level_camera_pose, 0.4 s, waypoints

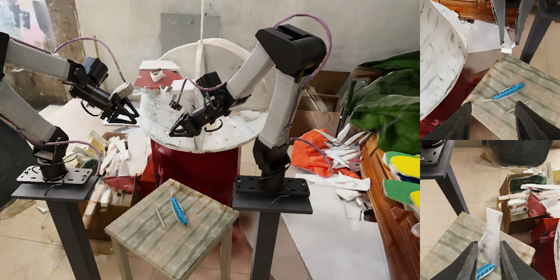R -116 467 818, -84 54 7, 10 3 99, 19. L -244 432 847, 82 58 2, 1 2 -100, 39. Camera 1158, 0 52 85, 100 0 0
R471617455416554507510503599019 L439608462582558502501502400039

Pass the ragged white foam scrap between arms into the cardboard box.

R466613455413549507509501600000 L443605457584554494494499400041
